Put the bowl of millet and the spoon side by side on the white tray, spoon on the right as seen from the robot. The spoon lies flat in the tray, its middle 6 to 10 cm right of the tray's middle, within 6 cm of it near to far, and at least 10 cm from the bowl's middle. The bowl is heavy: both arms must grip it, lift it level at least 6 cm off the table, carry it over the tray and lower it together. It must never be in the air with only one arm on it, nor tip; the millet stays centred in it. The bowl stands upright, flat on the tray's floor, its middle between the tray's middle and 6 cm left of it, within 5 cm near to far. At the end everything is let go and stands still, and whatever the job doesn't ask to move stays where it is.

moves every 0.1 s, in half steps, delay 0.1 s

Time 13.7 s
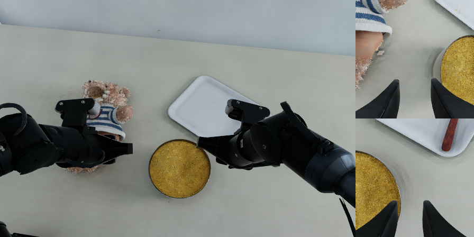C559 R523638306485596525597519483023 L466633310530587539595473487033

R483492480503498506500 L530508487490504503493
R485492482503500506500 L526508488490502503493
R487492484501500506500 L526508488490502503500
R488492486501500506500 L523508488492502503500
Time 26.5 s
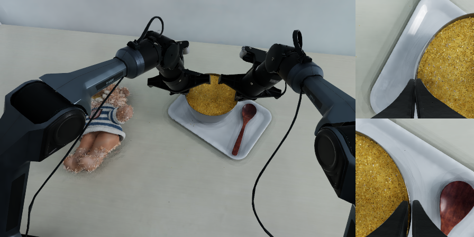C559 R540653360480594527596524487004 L504652365527591530596476486004

R495522495 L499520494
R495522495 L497520494
R495522495 L497520494
R495522495 L499520494
R495522495 L499520494
R495522495 L497520492
R495522495 L497520494
R495522495 L499520494
R495522495 L499518494
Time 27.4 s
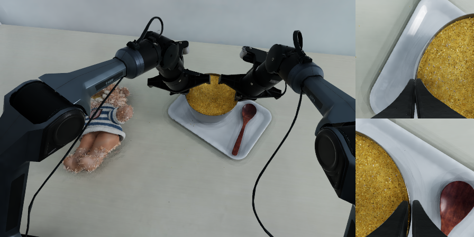C559 R540652360479594527596525485006 L504652365528591531596475487006

R495522495 L499518494
R495522495496500501519 L499518494497502505519
R495522495496500501519 L497518494497502505519
R497524492497494496513 L497518492497506507513
R508528485496484486500 L486518490498514512500
R509528482494482487500 L486514490500516512500
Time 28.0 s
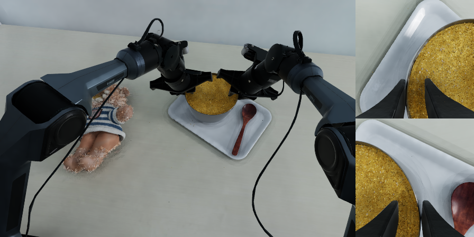C559 R538652362477592530593530479022 L506653365530590531595471492021

R507526483494484489500 L486512490500514512500
R509526482493486491500 L486512490498508510500
R513506478493490491500 L481492485497504509500
R516484473493494493500 L477474479497502507500
